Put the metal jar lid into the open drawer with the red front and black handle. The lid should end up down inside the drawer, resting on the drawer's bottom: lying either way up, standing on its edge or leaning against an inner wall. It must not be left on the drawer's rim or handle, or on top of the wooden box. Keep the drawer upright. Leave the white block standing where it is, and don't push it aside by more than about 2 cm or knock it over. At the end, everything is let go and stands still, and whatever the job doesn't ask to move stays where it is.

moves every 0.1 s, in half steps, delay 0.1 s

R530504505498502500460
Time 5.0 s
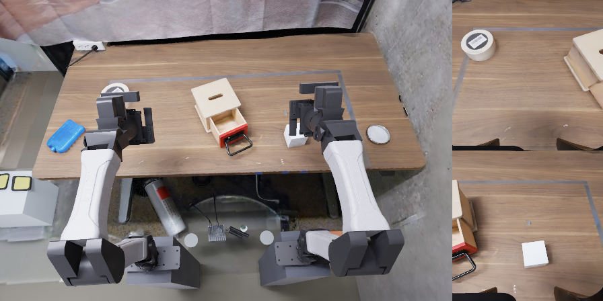C562 R553679366499570571600497504073 L428681361497571570600501503073

R560508509498504500460
R564510511498504500473
R567518513496502500494
R563524517494496502511
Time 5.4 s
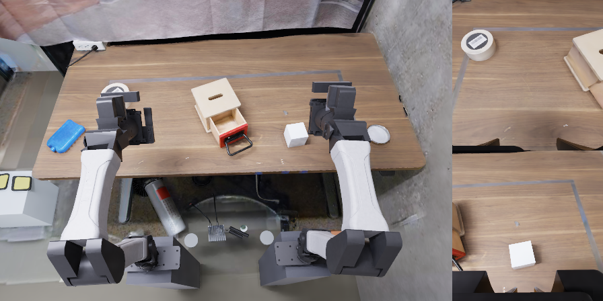C562 R562678367504569572600497497029 L428681361497571570600501503073

R571528521492496502500
R579532522490496502500
R577534522490494504500
R575534521492494504500
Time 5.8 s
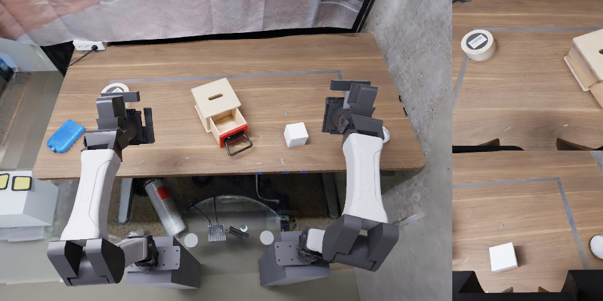C562 R575680369507571570600498493032 L428681361497571570600501503073

R577536522492494504500
R575536521492494504500
R577536522494494504500
R577538522494496504500
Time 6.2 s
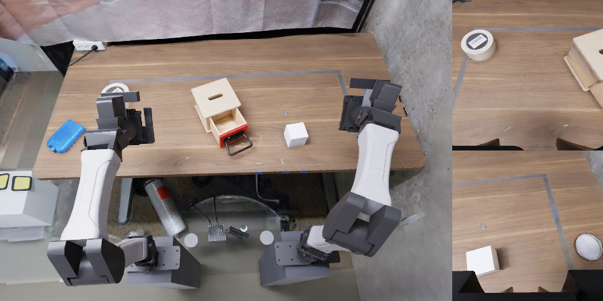C562 R589683371509573568599498489032 L428681361497571570600501503073

R579540520494496504500
R579540522492496504500
R581542522492496504500
R581546522492498504500
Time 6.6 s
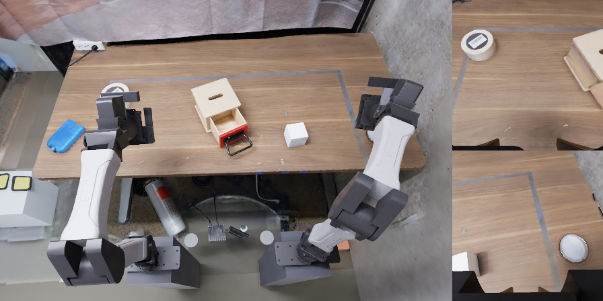C562 R603685374511574567599498486032 L428681361497571570600501503073

R577550516492498506500
R575556513492498508500
R577558516492498508500
R577560516492498508500
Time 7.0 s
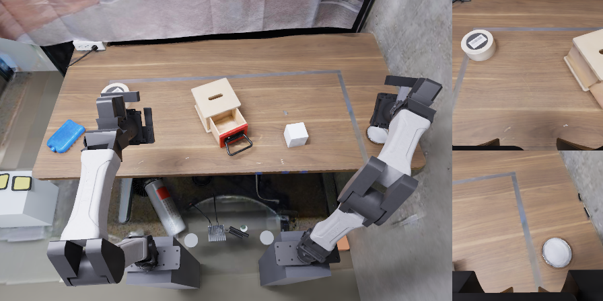C562 R617689377513574565598498482032 L428681361497571570600501503073

R573568513490498508500
R570574511490500508500
R562576509490500510500
R542566506490498510500
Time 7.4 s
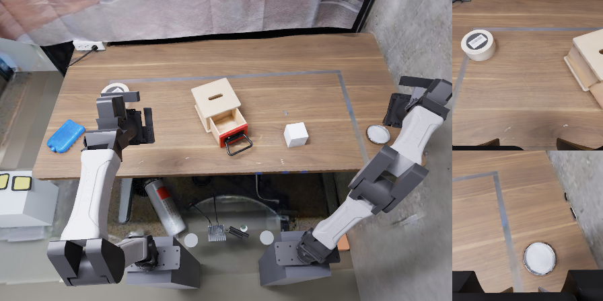C562 R630694380516575564598498479032 L428681361497571570600501503073

R530566505492496508500
R520564503492496508500
R518566503494496508500
R520566505494498508500
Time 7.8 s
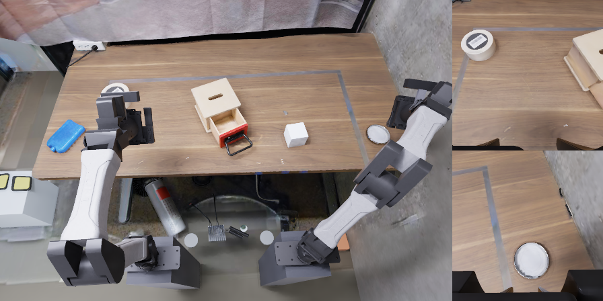C562 R635699381516577562598498478032 L428681361497571570600501503073

R520562503496498508500
R518556503496498506500
R516550505496496506500
R514550505496496506500
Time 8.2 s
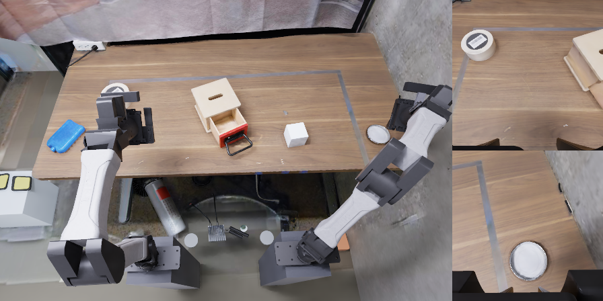C562 R638703382515578561597499477032 L428681361497571570600501503073

R514552505496496506500
R512552501496498506500
R510548498496498506500
R508544498496498506500
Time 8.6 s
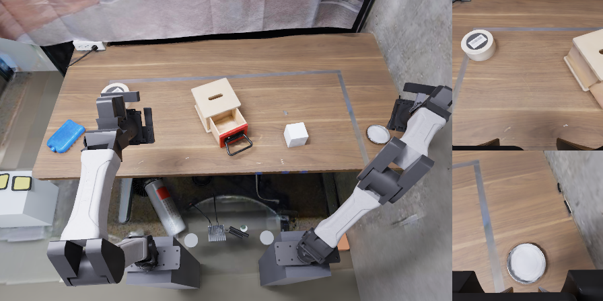C562 R639705382516578561597499477032 L428681361497571570600501503073

R506542498496496506500
R504544496496496506500
R504544496496496508500
R504544496494496508500
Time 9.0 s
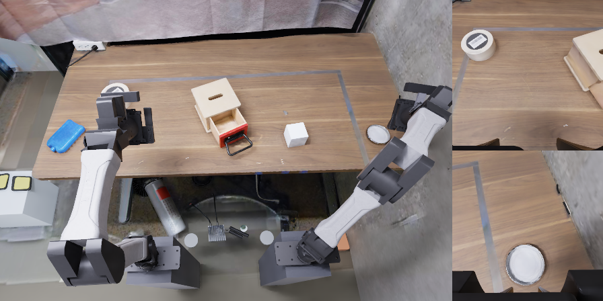C562 R640705383516577561597498477032 L428681361497571570600501503073

R502544496494496508500
R500544496494496508500
R500544494494496508500
R500544494494496508500
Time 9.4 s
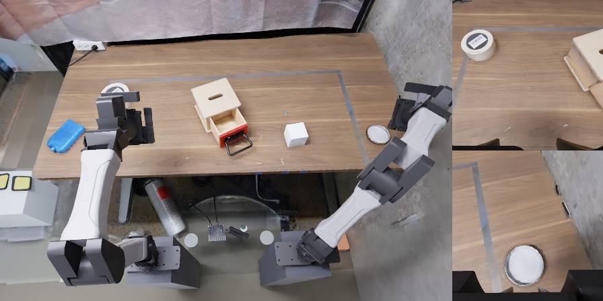C562 R640705383516577562597498477032 L428681361497571570600501503073

R500544494494496508500
R500544494494496508500
R500544494494496508500
R498538494494496508500
R498526496496498506500
R496508498
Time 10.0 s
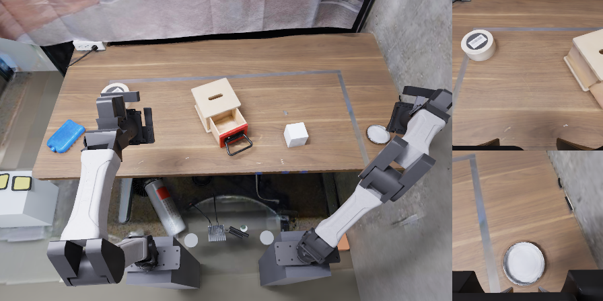C562 R641710382514579560597500478032 L428681361497571570600501503073

R494500500
R494498500
R494498498
R494498498
R494498500
R494498498
R494498498
R494498498
R494498498
R494498498
R515508515
R537518532
R548542540
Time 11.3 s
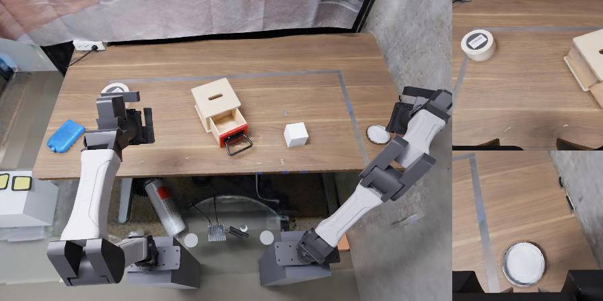C562 R642710384514578560598500478032 L428681361497571570600501503073

R543566530
R529576517494500506500
R518556509494500506500
R510542504
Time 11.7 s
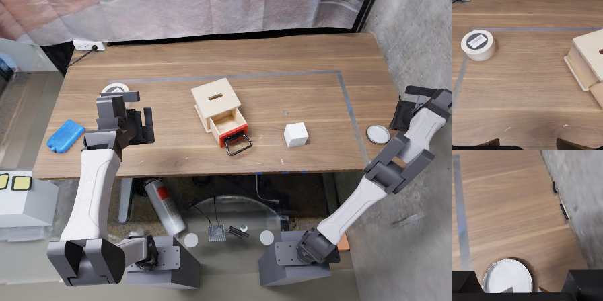C562 R649719390513579560598500478032 L428681361497571570600501503073

R508530504
R506530504
R508536506
R508542504
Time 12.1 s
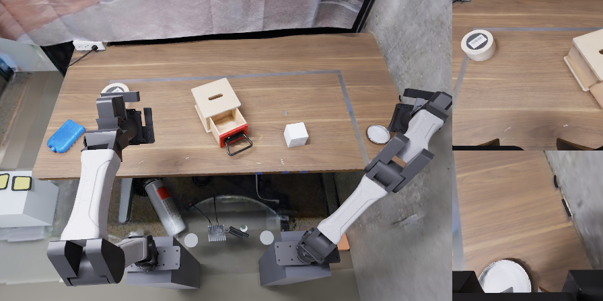C562 R650722391513579560598501478032 L428681361497571570600501503073

R506544502
R504542500
R502542498
R500544498
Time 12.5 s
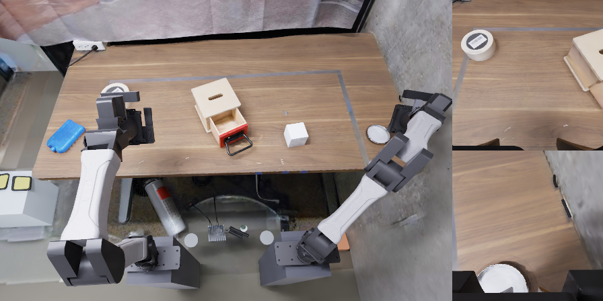C562 R651725392513579560598500478032 L428681361497571570600501503073

R498546496
R498542494
R496538494
R496534494
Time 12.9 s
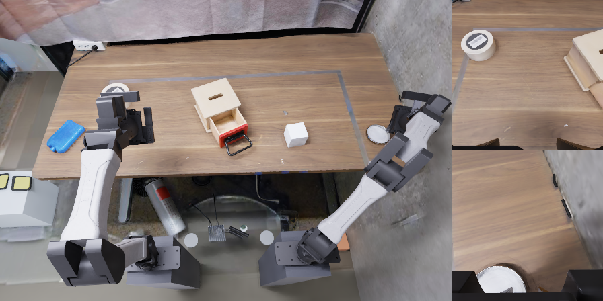C562 R652727392514578561598500478032 L428681361497571570600501503073

R496532494
R496530494
R496532492
R496532492
R494532492
R494532492
R494532492
R494530492
R494530494
R494530494
R494530494
R494530494
R494530494
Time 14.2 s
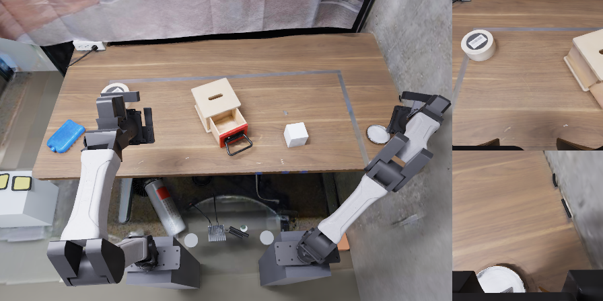C562 R652727392514578561598500478032 L428681361497571570600501503073

R494528494
R496520494
R500510496
R502498500
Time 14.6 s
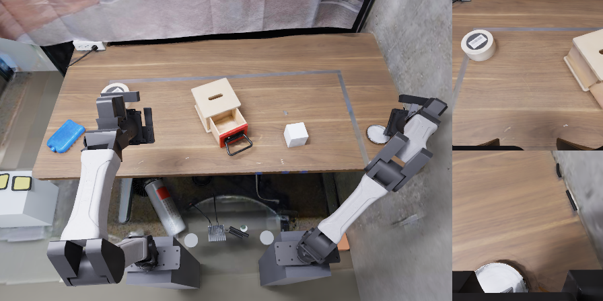C562 R651731391512580559598501478032 L428681361497571570600501503073

R504498502502500498490
R504500500502500498490
R502500500502500498473
R502498500502500500484
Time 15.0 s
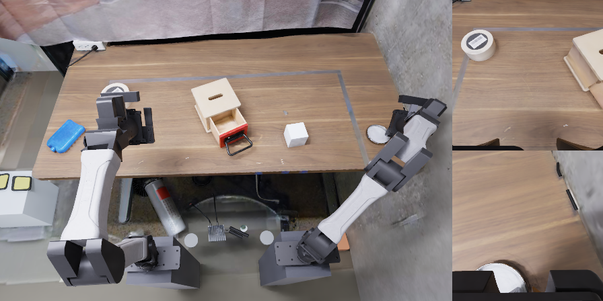C562 R651732391512580559598501478013 L428681361497571570600501503073

R502494500502500498489
R502494498
R500494498
R500494498
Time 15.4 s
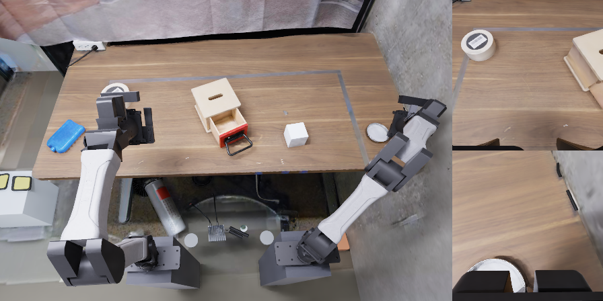C562 R651732392512579560598501479001 L428681361497571570600501503073

R494466498
R490436498
R464398498
R440358499
R448360502
R434346507511488486499
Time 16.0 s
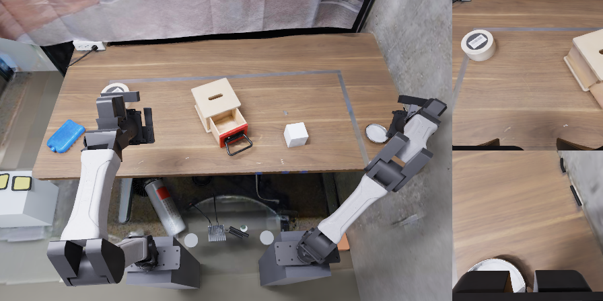C562 R648729390510581558598503479001 L428681361497571570600501503073

R421348510517476479499
R436382501513480483499
R461406510513484485499
R487430513511490486499
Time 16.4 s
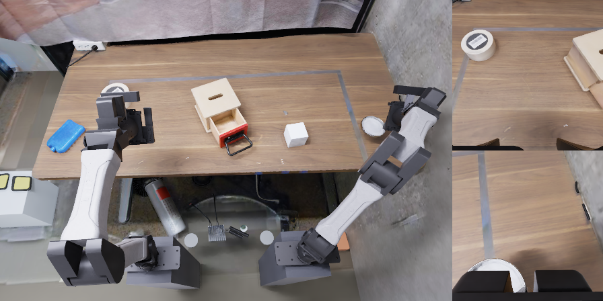C562 R639715390509578561599499487001 L428681361497571570600501503073

R492448508508494490499
R492448506508496492499
R492448506508498492499
R492448506508498492499
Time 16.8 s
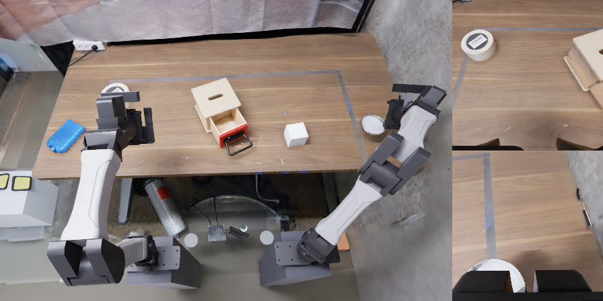C562 R638714391509578562599498489001 L428681361497571570600501503073

R492446508508498492499
R494444508508498492499
R494442508508498492499
R494442508508498492499
R494442508508498492499
R494442508508498492499
R500500500500500500499
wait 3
R482476501504490494499
R466452502508480490499
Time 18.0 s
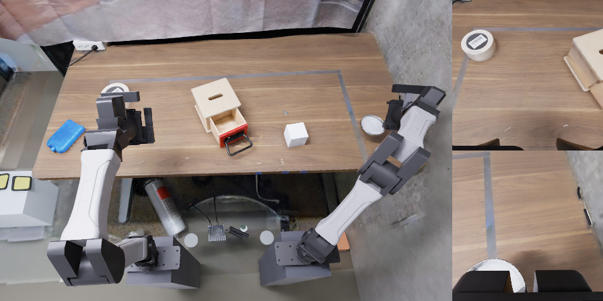C562 R638715390508578562599498489001 L428681361497571570600501503073

R438428503515468483499
R419402510521460477499
R403390516525454473499
R401394524529452471499
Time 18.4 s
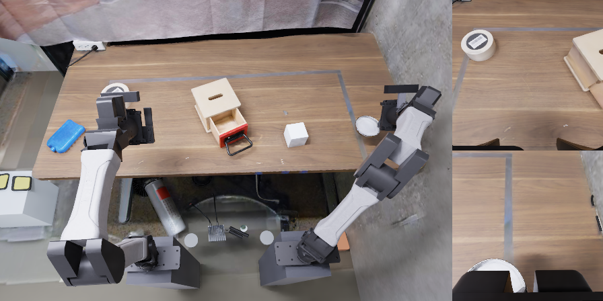C562 R629709388503576565600494502001 L428681361497571570600501503073

R407414520525456473499
R411434516523458475499
R431452513517466479499
R430456509517468481499
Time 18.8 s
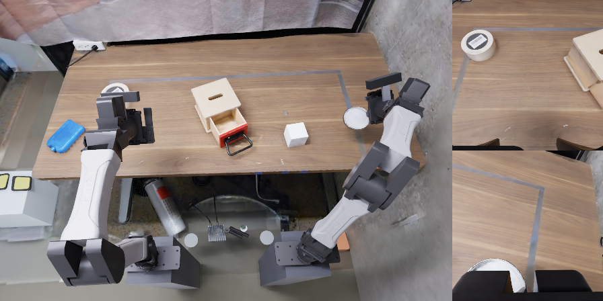C562 R614697390496568573595481523001 L428681361497571570600501503073

R428454509519468479499
R432456507519470481499
R425452511519468481499
R421450512521468479499
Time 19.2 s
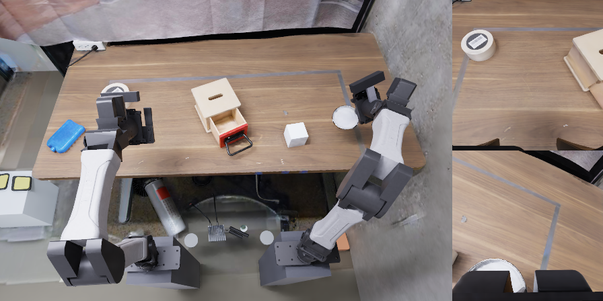C562 R603693391489564576589472536001 L428681361497571570600501503073

R430458509519472481499
R422460506519470481499
R422458508519468481499
R430462507517472483499
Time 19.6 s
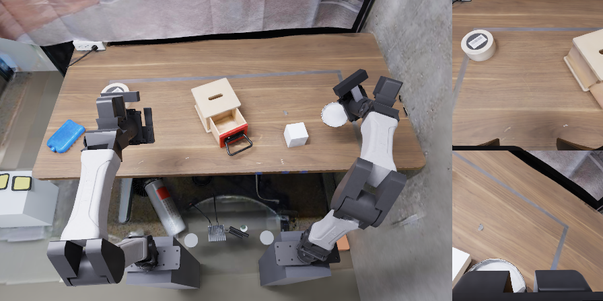C562 R592688392482559578580462547001 L428681361497571570600501503073

R424462507519470483499
R420464506519468481499
R428470503517472483499
R422468504517470483499
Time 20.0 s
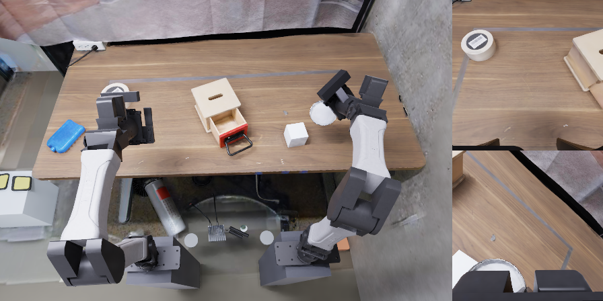C562 R580685392474556579568453556001 L428681361497571570600501503073

R420468504519468481499
R428472503517472483499
R422472502519470483499
R420472504519470483499
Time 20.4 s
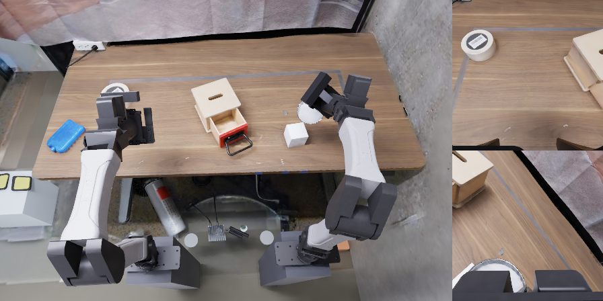C562 R567682393466553578555444562001 L428681361497571570600501503073

R428474503517472483499
R422474502519470483499
R420476502519470481499
R428478501519474483499
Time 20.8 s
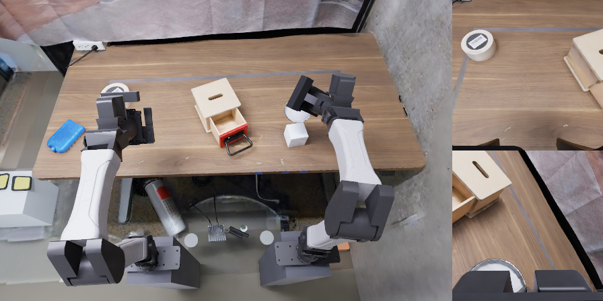C562 R555680394458551575540436566001 L428681361497571570600501503073

R424478503519472483499
R424478503519472481499
R434478503519476483499
R428480503519474481499
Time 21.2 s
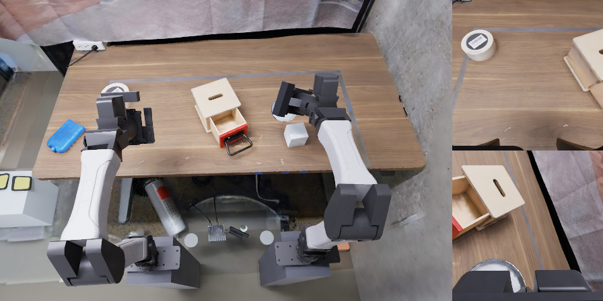C562 R542678394449549571524430567001 L428681361497571570600501503073

R428480507519474481499
R436482507519476483499
R431484511519476481499
R427486517521476481499
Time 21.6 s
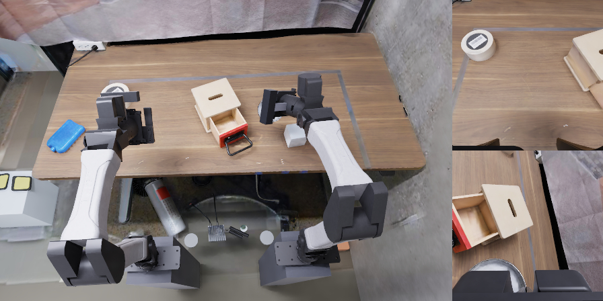C562 R530677392441548565508424564001 L428681361497571570600501503073

R433488521519478481499
R429492525519476481499
R429492527521476479499
R437494525519480481499
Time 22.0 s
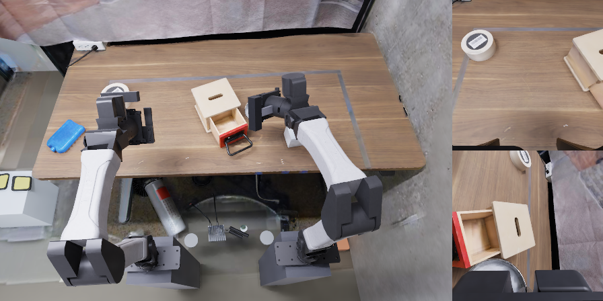C562 R517677392435549558493420559001 L428681361497571570600501503073

R429498525519478481499
R427502525521476479499
R435504525519480481499
R439514523519480481499
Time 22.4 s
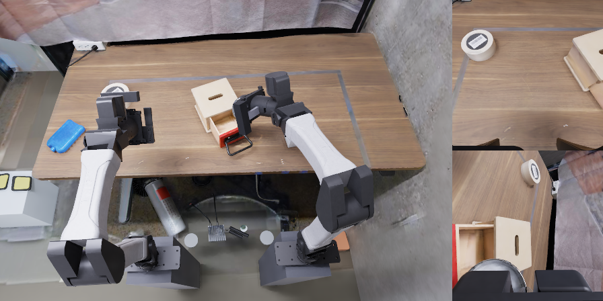C562 R505678393430550551478417551001 L428681361497571570600501503073

R447518524517484483499
R451518524517486485499
R457514524517488487499
R469504525515492489499
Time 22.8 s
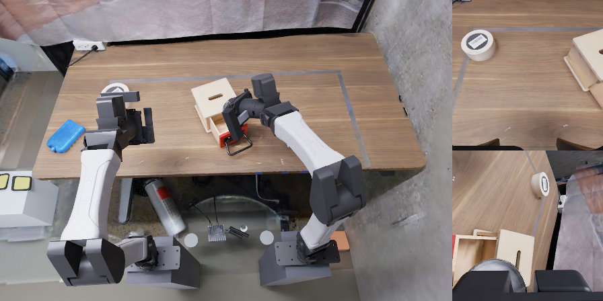C562 R496682392427552544467416544001 L428681361497571570600501503073

R481504525512498493499
R487506525510502494499
R489512524508504496499
R487520521506504496499
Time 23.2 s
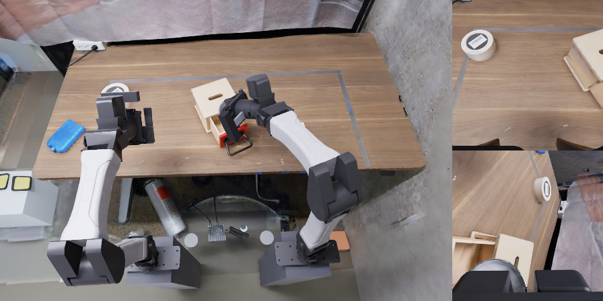C562 R493683393426552543464416539001 L428681361497571570600501503073

R489526520504504496499
R491534518502506494499
R493540516500506494499
R495540512498506494499
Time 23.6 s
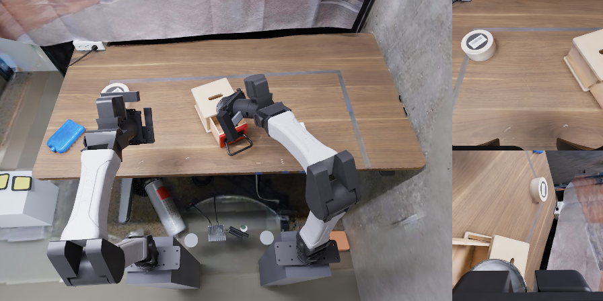C562 R491682394426550545464414536001 L428681361497571570600501503073

R500540510496506494499
R502536510496506494499
R502534510496506494499
R502534510496506494499
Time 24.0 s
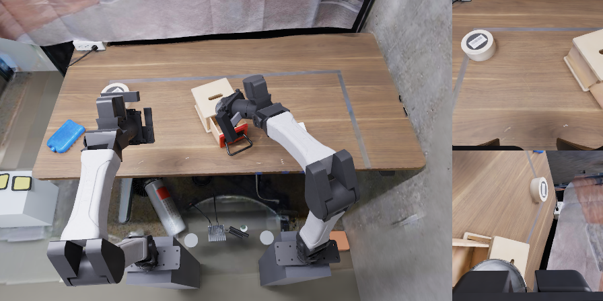C562 R491683395426550545464414536001 L428681361497571570600501503073

R502536510496506494499
R502536510496506494499
R502536510496506494499
R502536510496506494499
R502536510496506494499
R502532506496506494499
R502524504496504496499
R502520504
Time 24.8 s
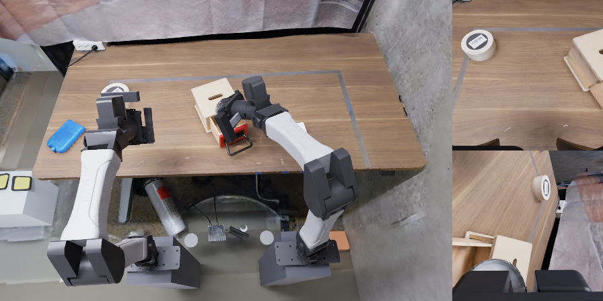C562 R491685395427551545463414537001 L428681361497571570600501503073

R502518504
R502518504
R502518504
R502518504
R502518504
R502518504
R502514504
R500508502
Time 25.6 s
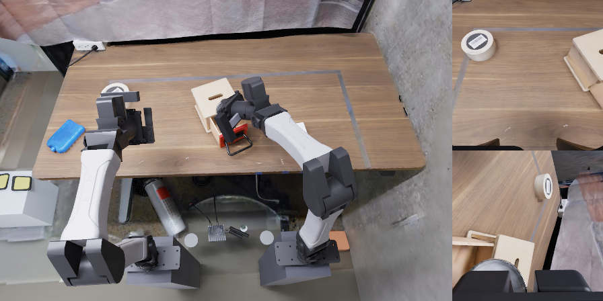C562 R491686396428552545463415537001 L428681361497571570600501503073

hold
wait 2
R498514498
R498526498
R500542498500502500499
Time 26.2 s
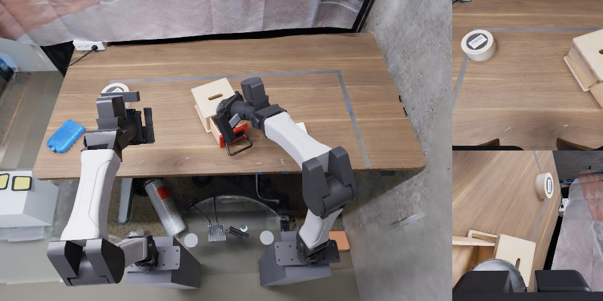C562 R491688396428552546462415538001 L428681361497571570600501503073

R500550500
R500552502
R498548504
R498542506
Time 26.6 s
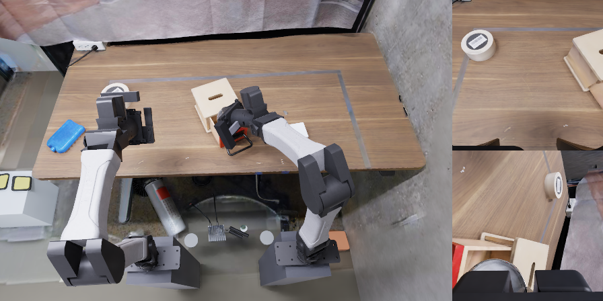C562 R491697394429554545461416539001 L428681361497571570600501503073

R496532508
R498526508
R498514506
R498510506
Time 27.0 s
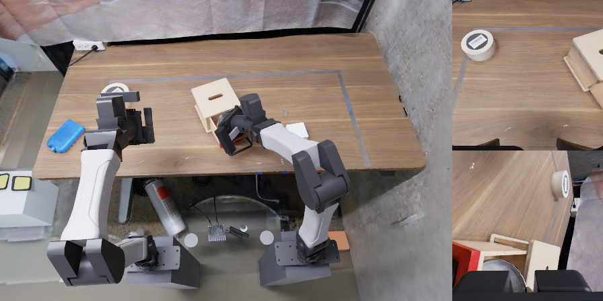C562 R491705394429554545461416539001 L428681361497571570600501503073

R498508504
R498512504
R498516502
R500518502
